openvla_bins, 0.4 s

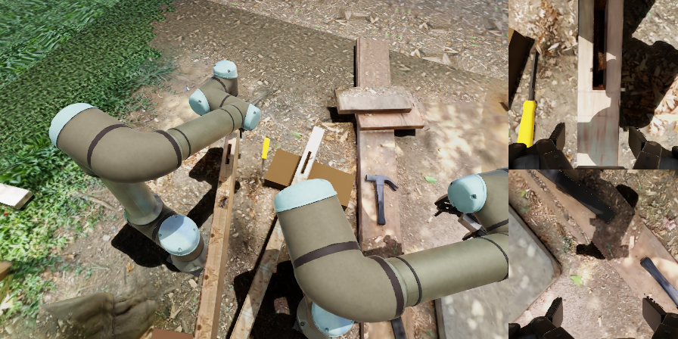R 582 166 840, 0 52 85, -65 -65 40, 87. L -93 -144 1167, 0 58 81, -100 -5 4, 73. Camera 1074, 0 -52 -85

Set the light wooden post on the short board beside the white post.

128 128 128 128 128 128 255 129 134 138 128 128 128 211
